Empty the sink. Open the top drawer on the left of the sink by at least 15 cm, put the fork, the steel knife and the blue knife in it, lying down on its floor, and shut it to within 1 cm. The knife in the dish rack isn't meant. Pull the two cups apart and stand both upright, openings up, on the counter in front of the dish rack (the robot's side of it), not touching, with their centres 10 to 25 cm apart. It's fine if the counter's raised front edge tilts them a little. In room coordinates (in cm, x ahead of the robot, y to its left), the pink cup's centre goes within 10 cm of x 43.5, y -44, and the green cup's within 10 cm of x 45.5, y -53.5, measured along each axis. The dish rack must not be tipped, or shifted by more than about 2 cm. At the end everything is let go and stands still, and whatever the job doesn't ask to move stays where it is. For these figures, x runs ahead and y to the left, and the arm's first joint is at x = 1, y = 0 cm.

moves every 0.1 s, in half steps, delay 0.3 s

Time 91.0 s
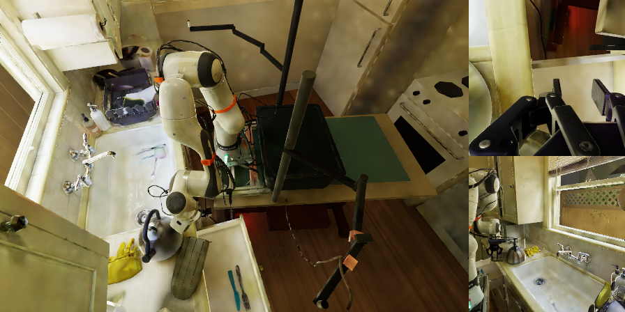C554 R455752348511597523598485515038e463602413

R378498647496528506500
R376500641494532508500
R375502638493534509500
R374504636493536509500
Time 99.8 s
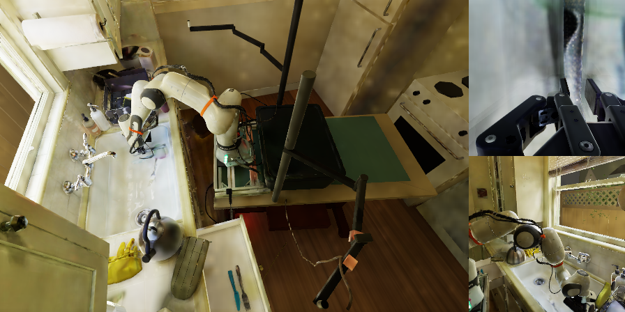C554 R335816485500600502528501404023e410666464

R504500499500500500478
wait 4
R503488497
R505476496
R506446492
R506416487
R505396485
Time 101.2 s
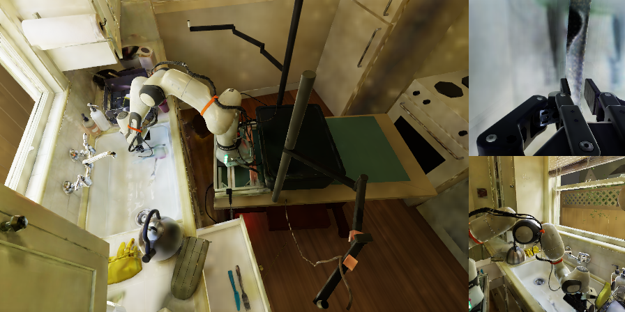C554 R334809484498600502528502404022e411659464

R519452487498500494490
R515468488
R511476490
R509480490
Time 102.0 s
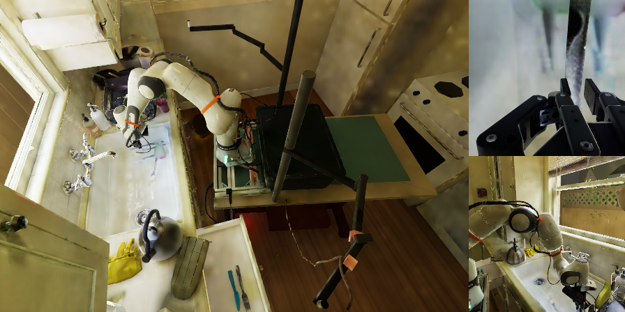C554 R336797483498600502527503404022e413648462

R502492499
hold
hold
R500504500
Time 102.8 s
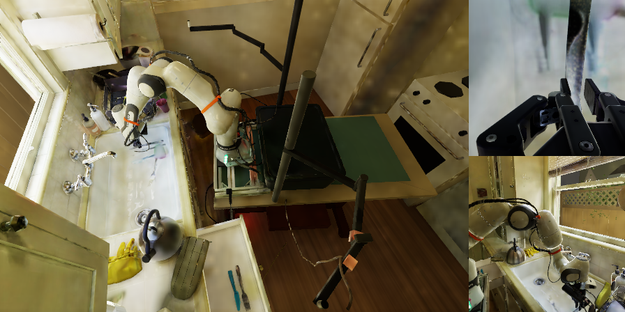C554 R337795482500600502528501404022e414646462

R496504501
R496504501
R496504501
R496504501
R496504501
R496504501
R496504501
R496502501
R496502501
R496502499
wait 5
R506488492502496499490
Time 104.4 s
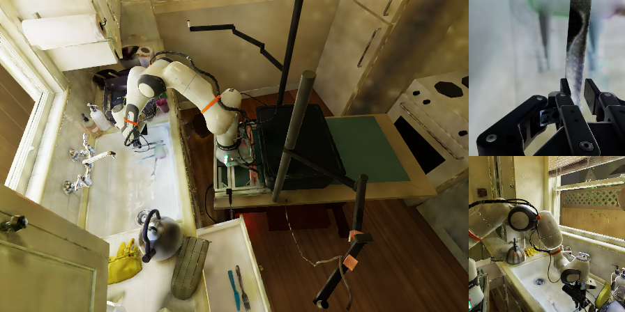C554 R336795482500600501528501404022e414646462

R512478485502492499490
R530446460503482497490
R549412440502472495490
R574380414506460492490
R595360396507454489490
R616360385506452487490
R632366377508450487490
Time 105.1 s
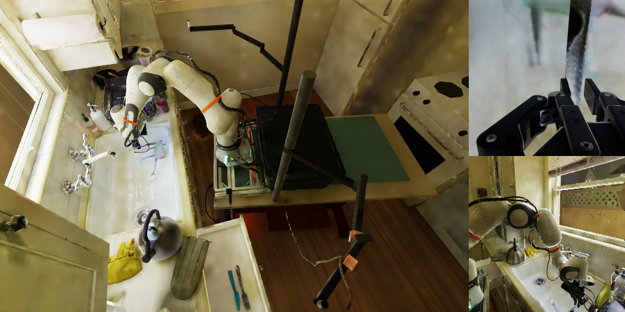C554 R337789475500600501536501407022e417640459

R644382375508450487490
R649396375508450487490
R653410376508450487490
R652418378509450488490
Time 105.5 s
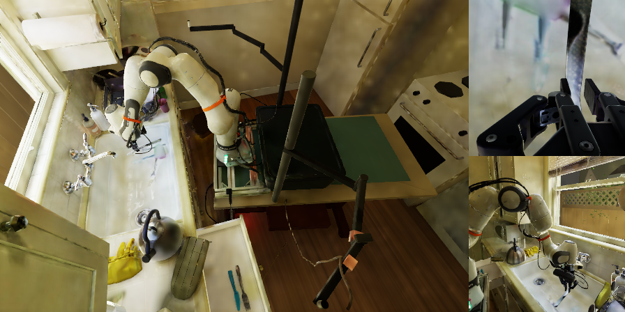C554 R346774458502600502554501416022e424625453

R653428382509450488490
R653434386511450488490
R654442390511450490490
R653448393509450490490
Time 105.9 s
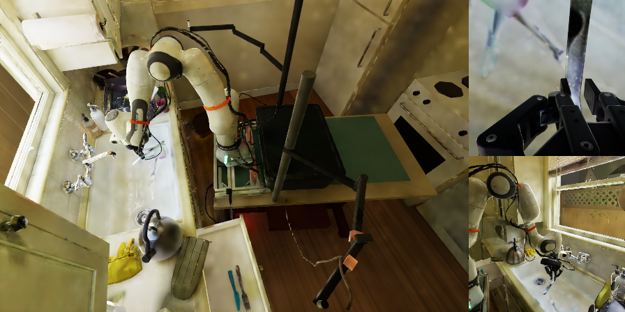C554 R364764436507600504572498430022e436612444

R654454397510450492490
R654458401510452492490
R653462404510452492490
R651466404508454493490
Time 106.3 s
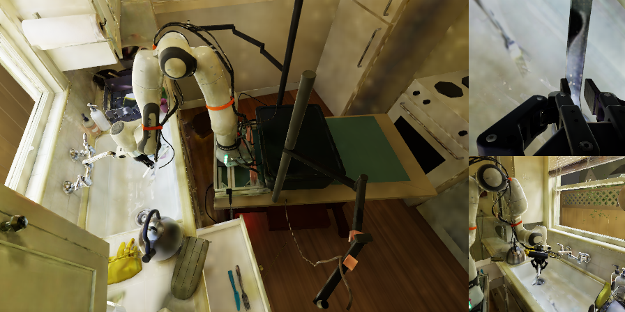C554 R386758412510599509587495452022e448604435

R649468405508454493490
R647470406508454493490
R643472407509454495490
R639472406509454495490
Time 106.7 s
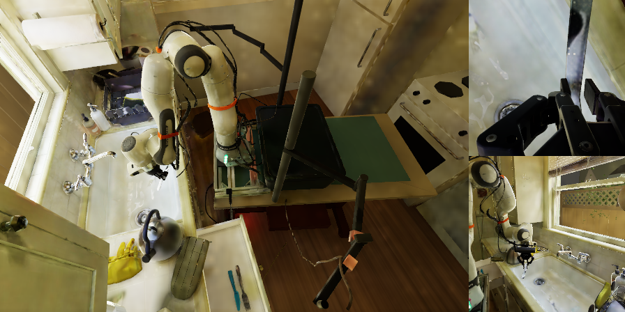C554 R405755395512599512595492470022e457600429

R635474403507456495490
R632476400507458495490
R626480394506464498490
R621482387504470499490
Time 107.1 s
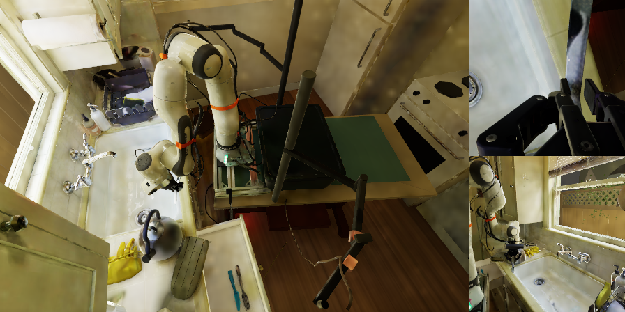C554 R429753374512598517599488496022e465598423

R619488379502476499490
R617494374499478498490
R611500370498482501490
R608504366498486501490
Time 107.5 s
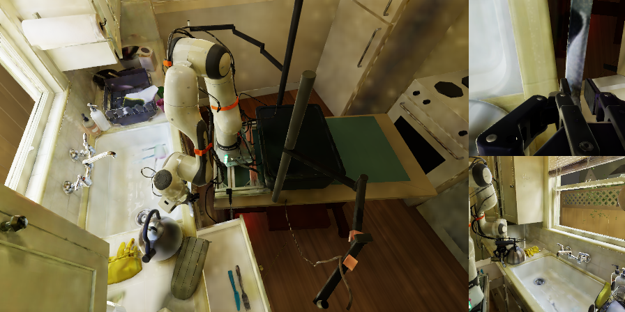C554 R449750355510598518598488515022e468599418

R606508361497492503490
R602512358495494504490
R599516355493498505490
R595518354494500506490
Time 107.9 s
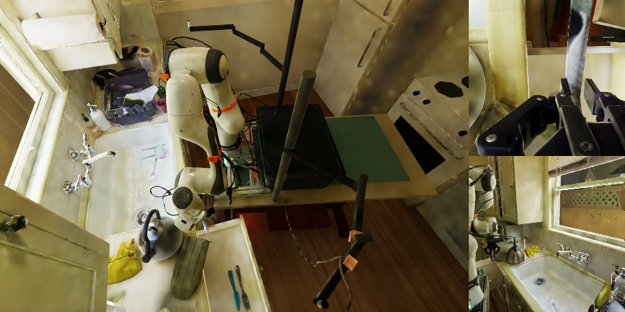C554 R467749334507599514596489525022e465603409

R590524352493502509490
R589528350493502509490
R578552349493502511490
R566574351493502511490
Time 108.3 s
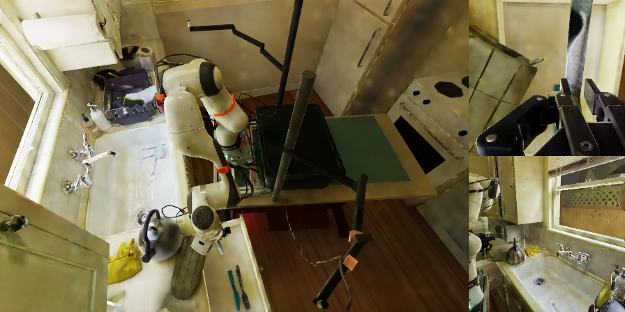C554 R483750312506600507596492527022e462611397

R539614365495502510490
R516646378497502510490
R490672400501502508490
R474686414500502506490
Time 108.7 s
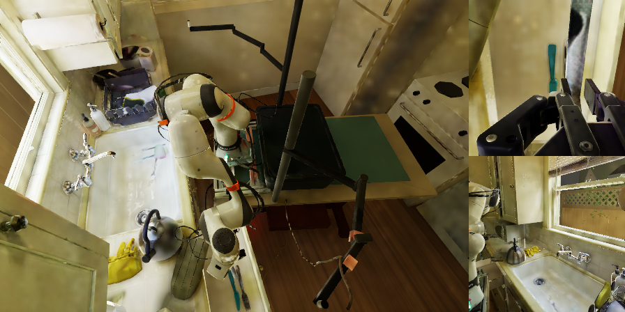C554 R496756290504600501596496528022e463624382

R467686425500502506490
R465680432498500507490
R470664439498498507490
R476648443498496507490
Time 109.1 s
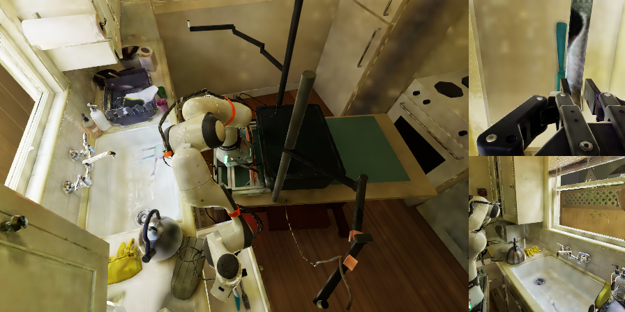C554 R494780279503600502597496526022e465644369

R483628453498494507490
R489614462498492507490
R494594472498492507490
R497578480498492507490
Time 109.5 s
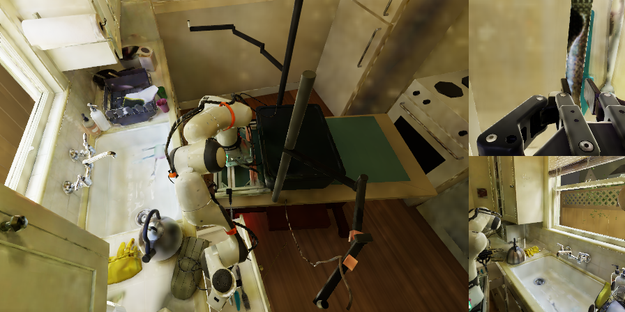C554 R490800273504600502597496523022e465663362

R497556484498492507490
R497540486498492507490
R494524489499492509490
R489516493499492509490
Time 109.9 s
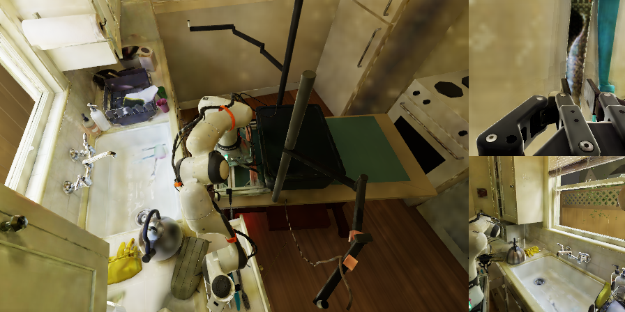C554 R490815271504600502597496523022e468677361

R487512498499492509490
R487510498501492508490
R487510500501492508490
R485510501501492508490
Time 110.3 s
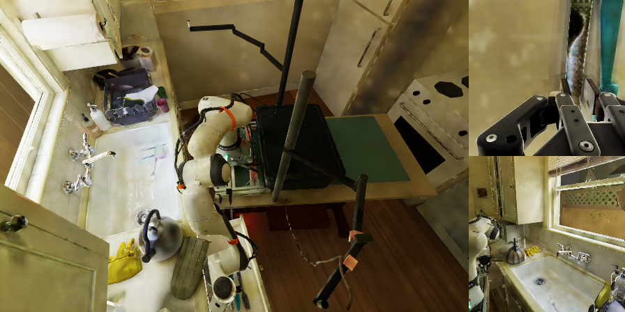C554 R491817269504600501597496523022e469680360

R487508500500494506490
R492506501499496504490
R494504502
R496502501
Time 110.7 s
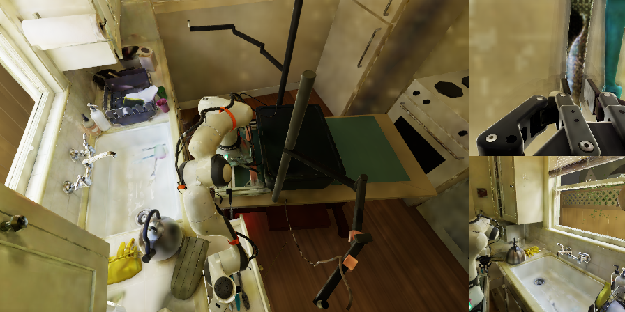C554 R490817269502600501597498526022e470681360

hold
hold
hold
R500500500500500500514
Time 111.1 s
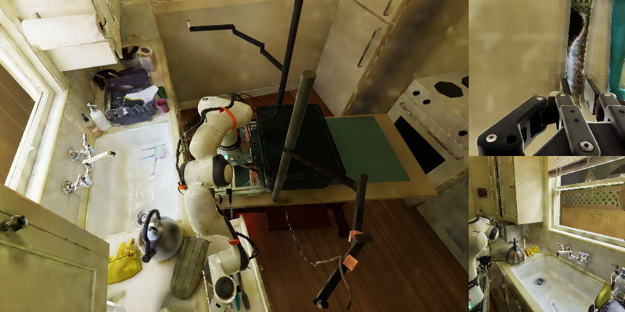C554 R489818269501600501596499527022e471681360

R500498500500500500513
R503484501500500500513
R505470502500500500506
R522430507500506500500
R536388513500514500500
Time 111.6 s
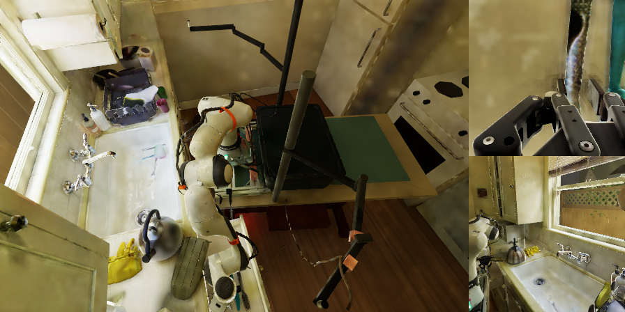C554 R489818269501600501596499527035e471680360

R569354527502534499500
R593336541504550499500
R609356557506564498500
R613382566508570499500
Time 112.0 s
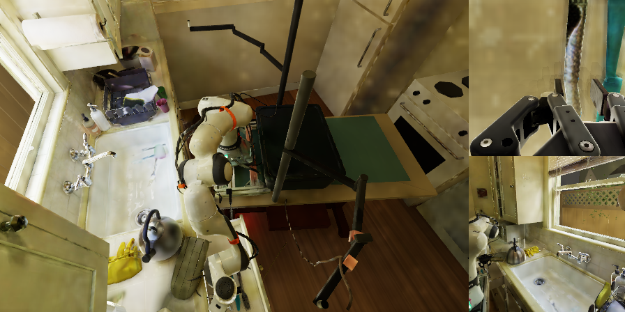C554 R491809267500600498598500522035e472674360

R608420572509574501500
R599446571509576501500
R594466567507576502500
R591476559505576502500
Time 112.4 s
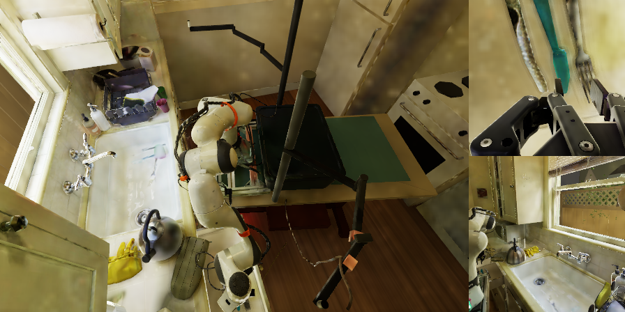C554 R506793268502600497600498495035e476660361

R593480552504576501500
R594482549503576501500
R593486546503578501500
R590488544503578501500
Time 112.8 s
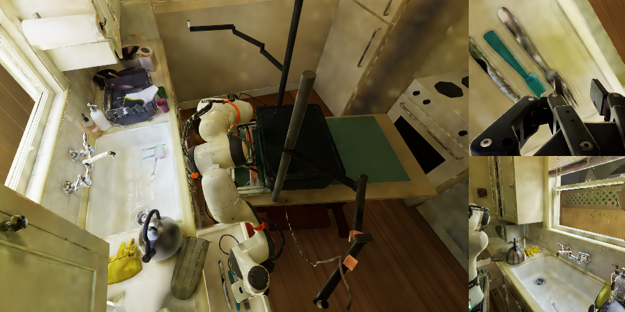C554 R520790275501600499592499460035e484654361

R580508542503578501500
R571524539502576499500
R547558530502574499500
R531590523502572499500
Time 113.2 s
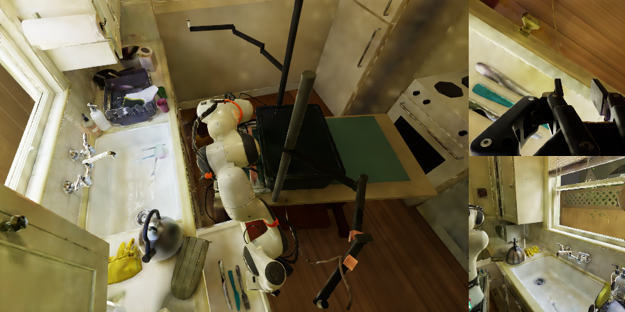C554 R535790279501600499568499427035e495653362

R508596512500560500500
R495588504499550503500
R483556495499534504500
R478526491498522505500
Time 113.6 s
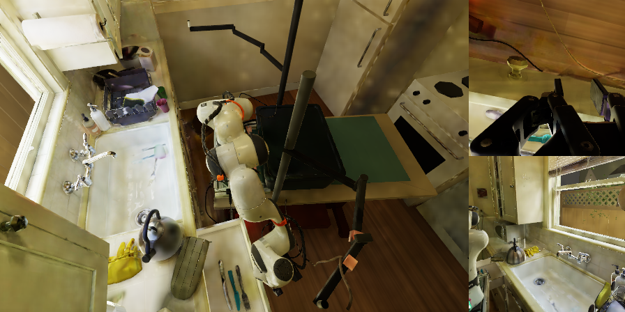C554 R539800282499600499540500408035e502657362

R468506488498514507500
R458498489497510510500
R424498484495508517500
R396498477495506523500
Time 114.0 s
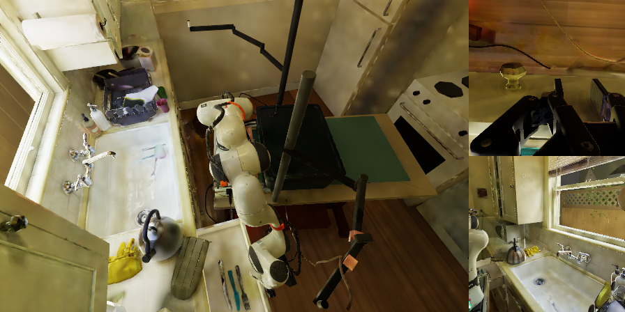C554 R535807281497600498530499405035e503663361

R374498473494506525500
R360498471493506528500
R356498470492506531500
R358498472492504531500
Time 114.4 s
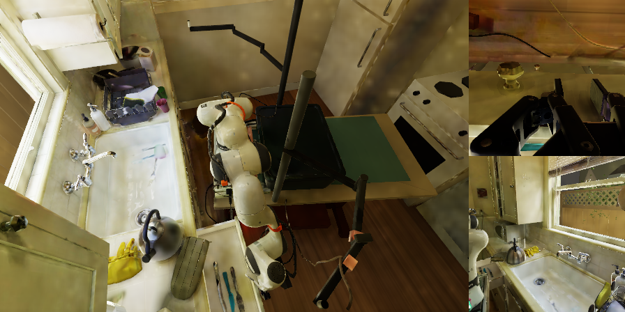C554 R526807279490599496529499404035e504664361

R365500472494504530500
R370500474493504528500
R374502475493506528500
R374504475493506528500
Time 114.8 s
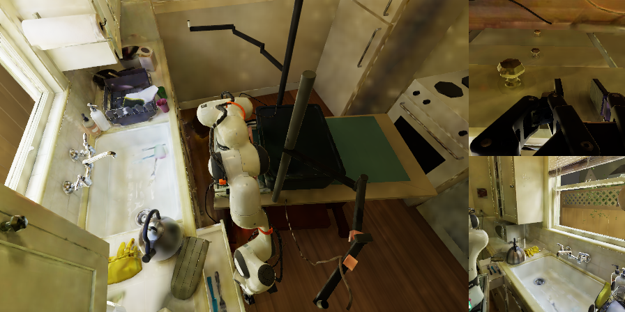C554 R506807273477597492529499404035e503664360

R395504480495504521500
R414504484497504516500
R433504490497504510500
R447506493499504504500
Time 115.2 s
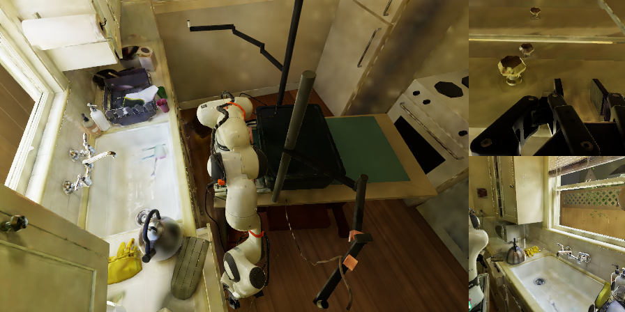C554 R486807268464592489529500404035e501667360

R461506497
R468508499
R475508500
R477508502
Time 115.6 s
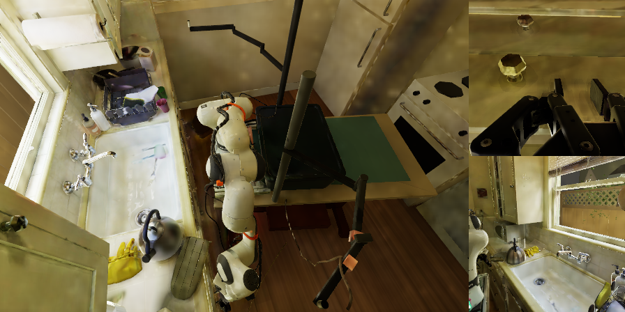C554 R477806266460591488528499404035e500670359

R480508503
R478508504
R477508502
R477508502
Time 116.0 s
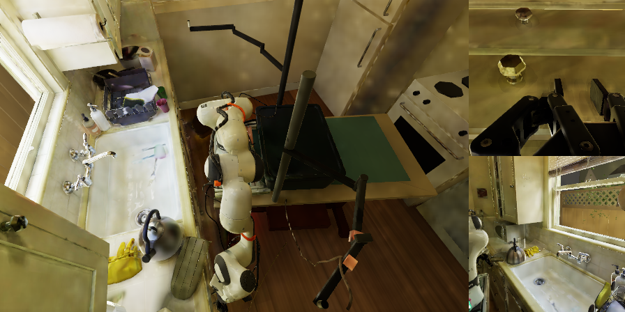C554 R475806265460591488527499404035e499670359

R480508503
R484508503
R484508503
R484508503
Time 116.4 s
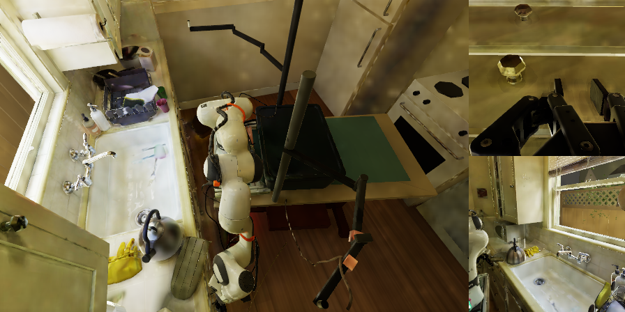C554 R474806265460591488527499404035e498670359

R485508505
R485506505
R485506505
R485506505
R494502508503502497500
R504498511504502494500
R529488517506502487500
R554476526508502480500
R572468530508502476500
R582464539510502475500
R577466545511502477500
R571470549512502479500
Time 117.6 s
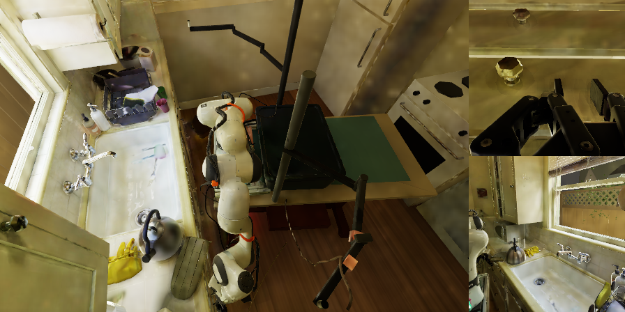C554 R477805264464592487528498404035e497669359

R555478548511504483500
R544482546510504486500
R532486542511504488500
R527490539509504490500
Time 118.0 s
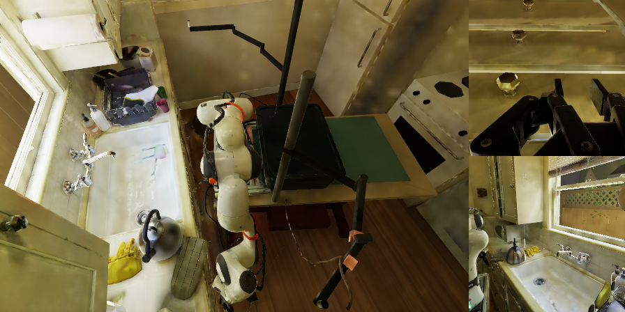C554 R485801265471595488528497404035e496665359

R522492537509504490500
R521492535508504493500
R523492534508502493500
R523492534508502493500
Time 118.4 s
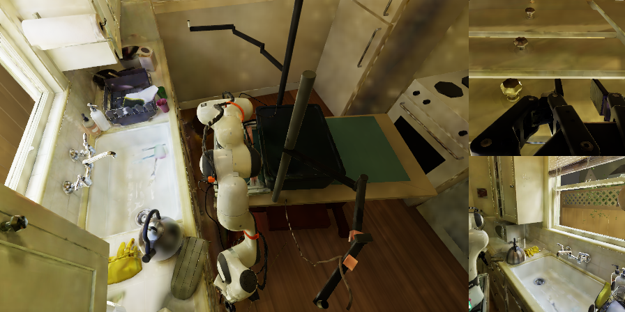C554 R486801266472596489528497404035e495663360

R520492531506502494500
R511492524505502496500
R503496516
R498498507
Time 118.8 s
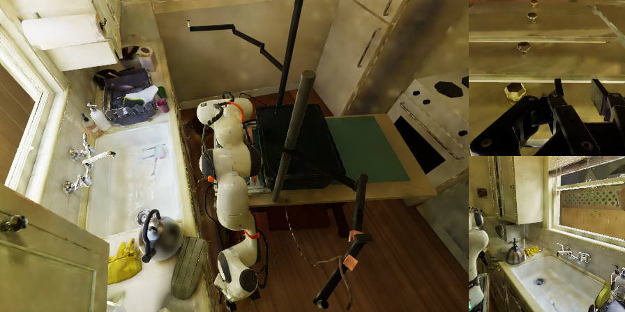C554 R488801267474596491528498404035e495662360

R496502501
R497504497
R499504496
R501504496
